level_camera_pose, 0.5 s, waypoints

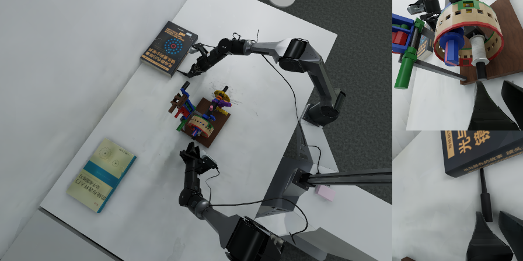R -24 854 508, -66 74 -13, 50 57 65, 25. L -9 806 144, 4 46 89, 58 71 -40, 29. Camera 876, 0 97 26, 100 0 0
R494713377434574487550557565025 L498701286504546589558571460029

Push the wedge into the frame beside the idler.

R493714377433573488550557565000 L498702286504546589558571460029
